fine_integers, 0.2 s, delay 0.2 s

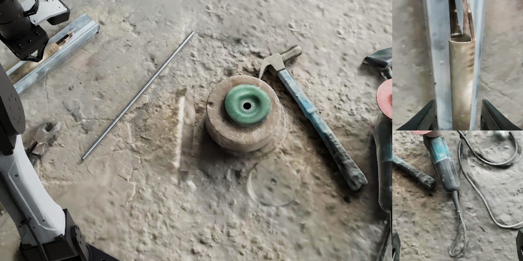R 275 -277 295, 46 1 -89, -3 -100 -2, 98. L 309 502 78, 3 7 -100, -32 -95 -8, 38. Camera 54 6 804, 32 16 -93, 44 -90 0
27500,-27720,29526,-30403,466,-7357,9812,30898,50248,7824,-30237,4919,-316,3766

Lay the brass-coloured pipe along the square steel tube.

27495,-27718,29525,-30403,467,-7354,9820,30671,50100,12819,-29334,4883,-1560,3798
